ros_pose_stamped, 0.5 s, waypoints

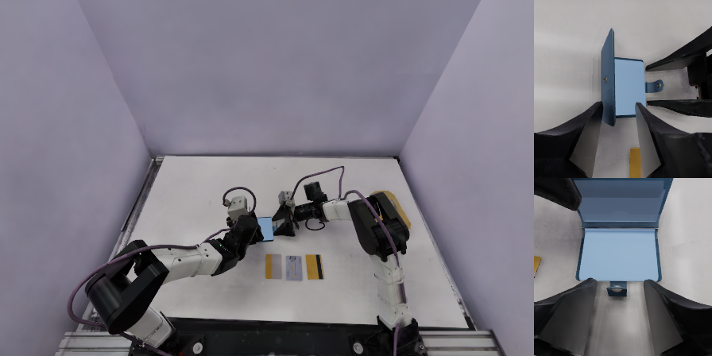R 386 -4 19, -8 95 -31, 100 8 -2, 54. L 341 77 76, 86 -13 -49, 4 -95 32, 41. Camera -121 20 857, 66 1 -75, 0 -100 -1
right_pose: {position: {x: 0.3859, y: -0.0035, z: 0.0190}, orientation: {x: -0.554, y: -0.591, z: -0.394, w: 0.434}}
right_gripper: {position: 0.0538}
left_pose: {position: {x: 0.3405, y: 0.0772, z: 0.0761}, orientation: {x: 0.859, y: 0.095, z: 0.485, w: 0.132}}
left_gripper: {position: 0.0412}

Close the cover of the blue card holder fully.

right_pose: {position: {x: 0.3859, y: -0.0040, z: 0.0191}, orientation: {x: -0.553, y: -0.593, z: -0.391, w: 0.435}}
right_gripper: {position: 0.0544}
left_pose: {position: {x: 0.3439, y: 0.0555, z: 0.0742}, orientation: {x: 0.859, y: 0.105, z: 0.484, w: 0.128}}
left_gripper: {position: 0.0422}
